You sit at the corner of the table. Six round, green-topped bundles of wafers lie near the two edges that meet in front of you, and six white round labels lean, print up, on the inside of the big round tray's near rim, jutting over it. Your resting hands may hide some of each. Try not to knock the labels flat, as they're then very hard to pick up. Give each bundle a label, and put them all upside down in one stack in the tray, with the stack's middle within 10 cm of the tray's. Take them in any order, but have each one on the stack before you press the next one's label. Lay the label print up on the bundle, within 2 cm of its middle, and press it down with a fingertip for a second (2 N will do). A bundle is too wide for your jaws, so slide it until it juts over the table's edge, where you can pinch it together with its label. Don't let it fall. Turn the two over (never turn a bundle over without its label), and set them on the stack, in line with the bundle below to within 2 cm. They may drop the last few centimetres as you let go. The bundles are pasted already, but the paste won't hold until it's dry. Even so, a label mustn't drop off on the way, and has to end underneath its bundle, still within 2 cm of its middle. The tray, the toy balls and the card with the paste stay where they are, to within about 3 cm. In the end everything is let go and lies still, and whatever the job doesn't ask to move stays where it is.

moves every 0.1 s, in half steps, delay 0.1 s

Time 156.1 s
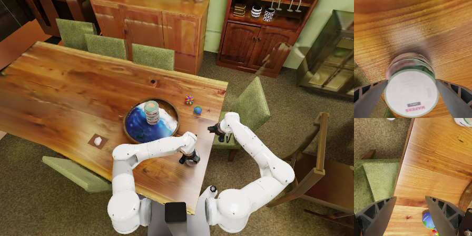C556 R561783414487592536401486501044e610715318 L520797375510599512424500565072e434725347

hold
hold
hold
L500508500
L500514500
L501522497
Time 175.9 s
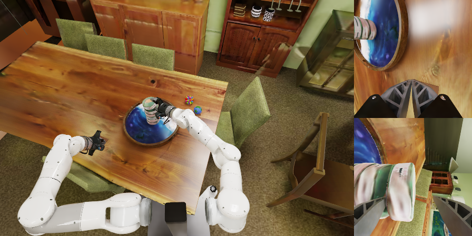C556 R458754455429531563477405521068e563729346 L387765389522586547464551422000e380681277

R523500480
R530490471
R536480464
R550470449
R558468434
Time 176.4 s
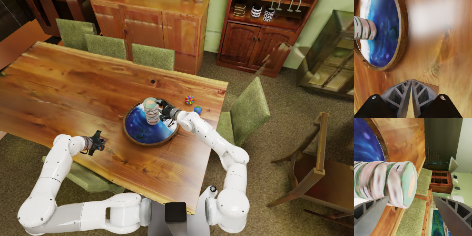C556 R468751447430531564477405521068e574731341 L387765389522586547464551422000e380681277

R546476442
R530484452
R514496474
R506498492e502508493
hold
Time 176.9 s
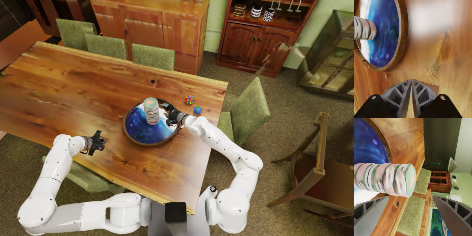C556 R475748438429531564477405521068e586731335 L387765389522586547464551422000e380681277

hold
hold
hold
hold
hold
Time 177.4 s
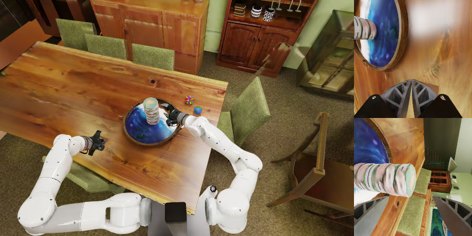C556 R475748438429531564477405521068e585732335 L387765389522586547464551422000e380681277

hold
hold
hold
hold
hold
